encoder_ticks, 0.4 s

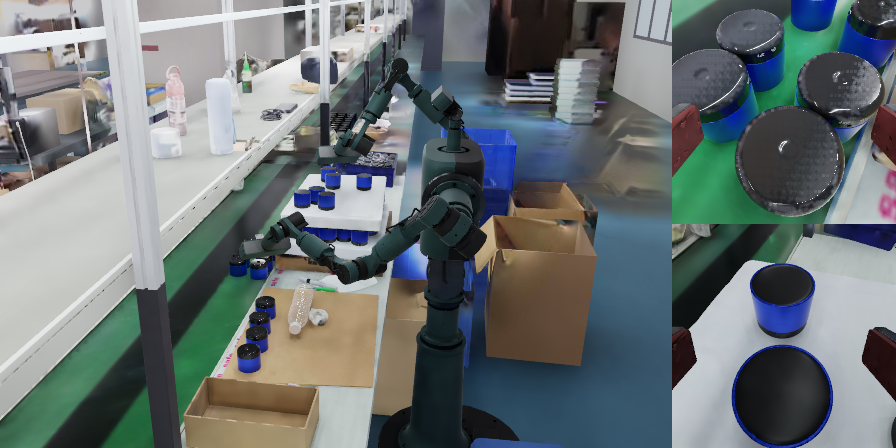R joints 43 86 112 105 93 -74 -35, 417 -465 289, 29 -78 -55, -94 -34 -1, 76. L joints -128 -119 123 -53 -18 48 21, 617 -87 63, 42 -69 -59, -86 -51 -1, 76. Camera 86 1829 897, 13 -93 -34, -99 -14 0
2540,3026,3326,3238,3104,1203,1653,76,591,699,3451,1439,1838,2595,2292,76

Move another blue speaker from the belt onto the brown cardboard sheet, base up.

2540,3026,3326,3238,3104,1203,1653,75,596,698,3448,1486,1825,2551,2318,75
